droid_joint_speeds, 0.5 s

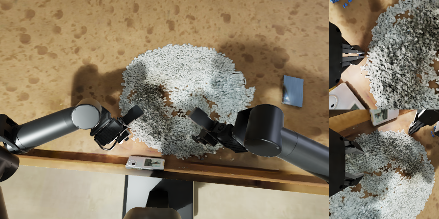R joints -53 -66 72 -132 -90 67 -22, 302 -176 82, 17 26 -95, 82 -57 0, 63. L joints -53 46 -80 -110 119 70 60, 283 152 12, 2 -2 -100, -72 -70 0, 8. Camera 252 -27 762, 19 0 -98, 3 -100 1

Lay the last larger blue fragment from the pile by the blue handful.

[0.00, 0.00, 0.00, 0.00, 0.00, 0.00, 0.00, 0.40, -0.03, 0.09, 0.02, -0.08, 0.16, -0.07, 0.13, 1.00]
